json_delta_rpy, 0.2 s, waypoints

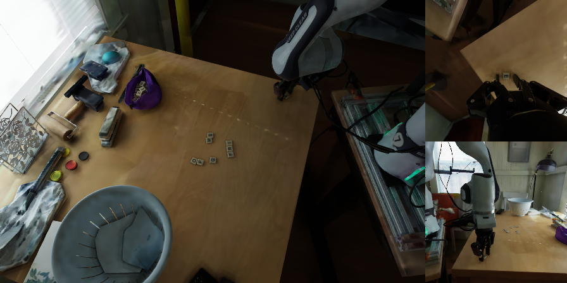R 267 -299 12, 0 0 -100, 81 58 0, 45. Camera 586 342 821, -4 -50 -86, -100 10 0

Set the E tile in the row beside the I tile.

{"arm": {"position": {"x": 0.0, "y": 1.0, "z": 2.0}, "rotation": {"roll": 0.1, "pitch": -0.2, "yaw": 0.0}}}
